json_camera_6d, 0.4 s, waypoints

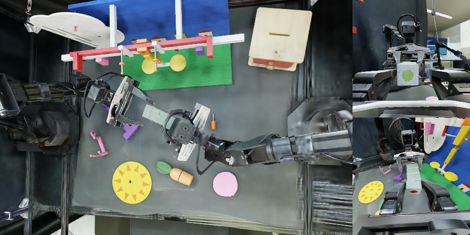R -29 6 700, -75 -38 54, 42 -91 -5, 38. L -81 -11 716, 77 38 -52, -41 91 5, 54. Camera 875, -23 -5 -97
{"right": {"position": [-0.029, 0.006, 0.700], "rotation": [-0.512, -0.189, -0.838, 0.420, -0.906, -0.053], "gripper": 0.038}, "left": {"position": [-0.081, -0.011, 0.716], "rotation": [-0.491, -0.170, -0.855, -0.410, 0.911, 0.054], "gripper": 0.054}}

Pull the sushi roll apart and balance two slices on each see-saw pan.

{"right": {"position": [-0.029, 0.006, 0.700], "rotation": [-0.513, -0.188, -0.837, 0.420, -0.906, -0.054], "gripper": 0.000}, "left": {"position": [-0.066, -0.009, 0.711], "rotation": [-0.494, -0.171, -0.853, -0.409, 0.911, 0.054], "gripper": 0.054}}
